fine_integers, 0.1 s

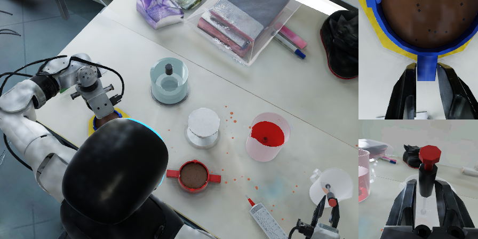R 265 -338 116, 98 13 14, 11 -98 14, 17. L 240 289 26, -3 -6 -100, -88 48 0, 18. Camera -79 -151 927, 39 22 -89, 50 -87 0
26472,-33763,11588,20393,2801,23703,1667,23953,28883,2579,15696,-26583,499,1768

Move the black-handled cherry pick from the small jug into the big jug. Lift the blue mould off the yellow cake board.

26597,-33765,12530,20687,2756,23512,0,23826,28230,3431,15899,-26414,656,0
